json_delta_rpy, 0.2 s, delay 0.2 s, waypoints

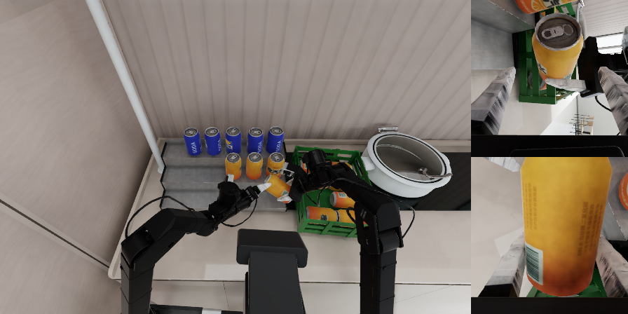R 401 -101 149, 14 65 -75, 93 -35 -12, 66. L 376 -18 187, 64 -71 -29, -3 -40 92, 90. Camera -46 46 843, 66 4 -75, 6 -100 -1

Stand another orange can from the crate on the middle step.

{"right": {"position": {"x": 1.5, "y": 3.2, "z": 9.1}, "rotation": {"roll": 0.9, "pitch": -1.3, "yaw": 0.4}, "grip": 0.25}, "left": {"position": {"x": -0.7, "y": 0.3, "z": 0.2}, "rotation": {"roll": -0.1, "pitch": 0.0, "yaw": -0.5}, "grip": 0.90}}
